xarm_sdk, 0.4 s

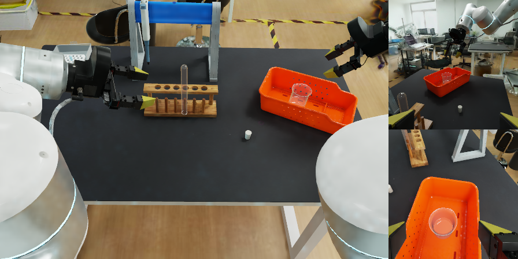R 812 -402 199, 20 61 -77, 95 -31 0, 83. L 628 118 272, 24 -90 -37, -97 -26 0, 84. Camera 40 21 820, 64 -2 -77, -1 -100 2
right.set_servo_cartesian([811.7, -402.0, 198.8, 179.8, -40.0, 72.1])
right.set_gripper_position(835)
left.set_servo_cartesian([627.5, 117.6, 272.1, 179.6, -68.1, -74.6])
left.set_gripper_position(844)

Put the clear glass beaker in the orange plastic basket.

finish()
